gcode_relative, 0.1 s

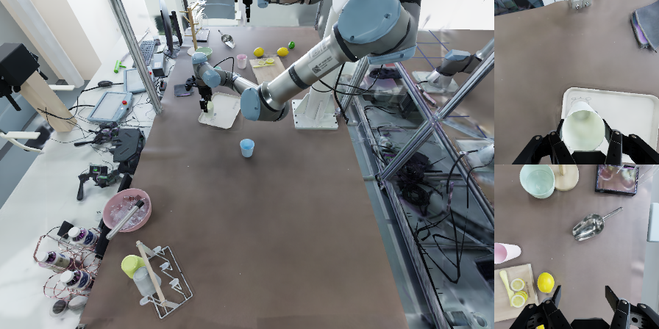R 428 -824 218, -2 -6 -100, 6 -100 6, 88. L 654 52 94, -1 1 -100, -18 -98 -1, 77. Camera 400 1125 1028, 1 -58 -82, -100 -2 0

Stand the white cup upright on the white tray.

T2 G91 G1 X0.2 Y0.3 Z0.3 A0.0 B0.0 C0.0 S36.9
